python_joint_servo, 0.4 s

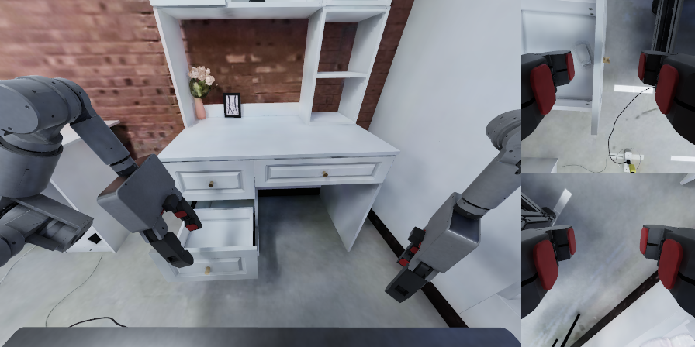R joints -22 37 60 -112 94 132 11, 385 -427 -240, 1 2 -100, 67 -74 -1, 106. L joints -160 -76 131 -107 -81 122 3, 459 229 -168, 2 -26 -97, -100 -5 0, 106. Torso joints 118. Base. Camera 129 0 317, 83 1 -56, 0 -100 -1
right.servo_j([-0.379, 0.647, 1.039, -1.955, 1.636, 2.300, 0.195])
right.gripper.move(0.106)
left.servo_j([-2.792, -1.326, 2.280, -1.866, -1.418, 2.126, 0.059])
left.gripper.move(0.106)
torso.move(0.118)
base.move(0.000, 0.000, 0.000)

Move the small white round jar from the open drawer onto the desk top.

base.move(0.019, -0.006, -0.001)
